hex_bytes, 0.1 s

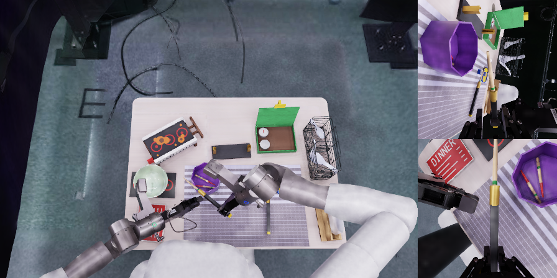R 53 1144 178, -38 91 -14, 58 35 74, 11. L -28 1131 200, 80 37 46, 29 -93 23, 29. Camera 1281, 1 94 35, 100 -1 0

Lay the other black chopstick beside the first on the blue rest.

7A783C8077B7811867FFF8EA77876B8E3819948763
